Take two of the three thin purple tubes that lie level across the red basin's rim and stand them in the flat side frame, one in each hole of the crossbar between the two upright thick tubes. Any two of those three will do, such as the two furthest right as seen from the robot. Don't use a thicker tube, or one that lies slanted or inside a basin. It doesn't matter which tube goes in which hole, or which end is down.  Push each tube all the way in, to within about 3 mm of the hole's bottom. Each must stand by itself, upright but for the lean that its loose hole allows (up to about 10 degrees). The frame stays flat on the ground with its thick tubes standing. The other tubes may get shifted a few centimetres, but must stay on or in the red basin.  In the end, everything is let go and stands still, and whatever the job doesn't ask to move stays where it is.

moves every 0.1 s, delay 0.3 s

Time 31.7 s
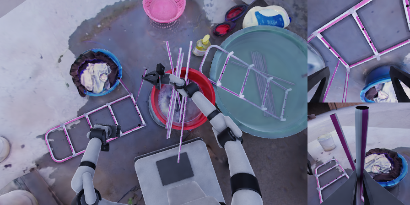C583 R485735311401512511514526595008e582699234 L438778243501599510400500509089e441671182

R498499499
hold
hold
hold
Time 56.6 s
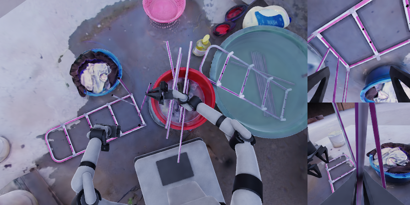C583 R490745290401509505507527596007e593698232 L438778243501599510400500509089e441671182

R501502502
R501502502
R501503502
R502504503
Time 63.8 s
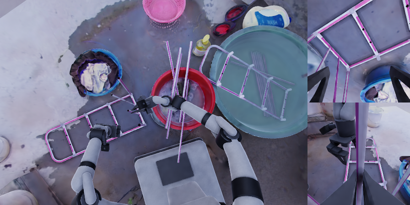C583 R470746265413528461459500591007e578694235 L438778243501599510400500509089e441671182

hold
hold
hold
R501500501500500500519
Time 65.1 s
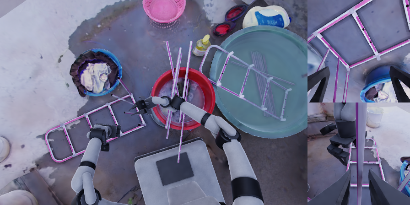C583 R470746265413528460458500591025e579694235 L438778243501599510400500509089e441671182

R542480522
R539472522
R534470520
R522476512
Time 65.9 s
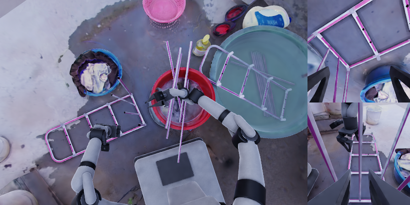C583 R493738274413530460459501591025e593686235 L438778243501599510400500509089e441671182

R499494501
R499494501
R499494501
R499496502
R500498501
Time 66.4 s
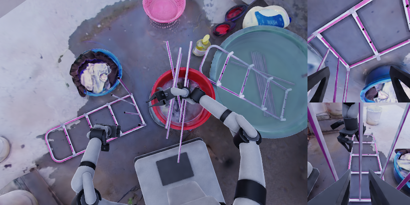C583 R493737274413530460458501591025e593686235 L438778243501599510400500509089e441671182

hold
hold
hold
hold
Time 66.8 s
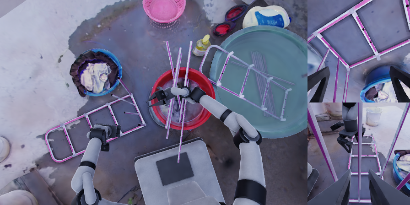C583 R492736275413529460458501591025e593686235 L438778243501599510400500509089e441671182

hold
hold
hold
hold
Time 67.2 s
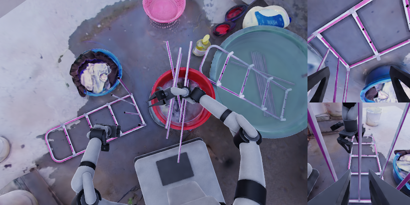C583 R492736275413529460458501591025e593686235 L438778243501599510400500509089e441671182

hold
hold
hold
hold
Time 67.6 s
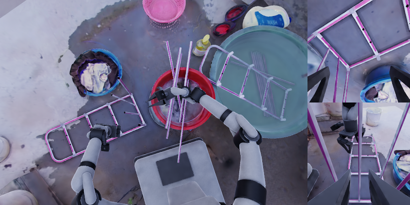C583 R492736275413529460458501591025e593686235 L438778243501599510400500509089e441671182

hold
hold
hold
hold
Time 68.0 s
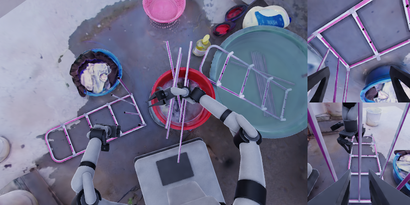C583 R492736275413529460458501591025e593686235 L438778243501599510400500509089e441671182

done
